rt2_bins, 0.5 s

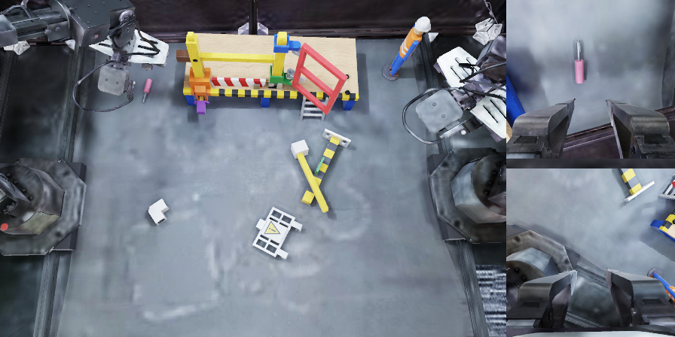R 94 -326 211, 1 1 -100, 89 46 1, 32. L 304 260 81, 14 14 -98, 19 97 16, 33. Camera -177 20 787, 31 -1 -95, -3 -100 0

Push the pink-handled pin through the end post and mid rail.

0 128 128 128 128 128 128 124 128 121 111 125 147 127 123
